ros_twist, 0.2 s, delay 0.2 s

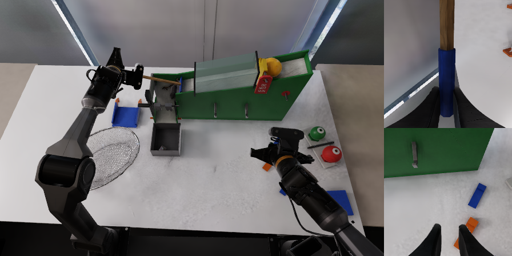R 290 -223 214, 69 -6 -72, -8 -100 1, 18. L 533 314 253, 70 23 -67, -71 19 -68, 14. Camera 3 0 875, 46 5 -89, 6 -100 -2

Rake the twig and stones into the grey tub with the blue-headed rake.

right_twist: {linear: {x: 0.000, y: 0.000, z: 0.000}, angular: {x: 0.00, y: 0.00, z: 0.00}}
right_gripper: {position: 0.018}
left_twist: {linear: {x: -0.002, y: 0.024, z: 0.001}, angular: {x: -0.11, y: 0.00, z: 0.01}}
left_gripper: {position: 0.000}
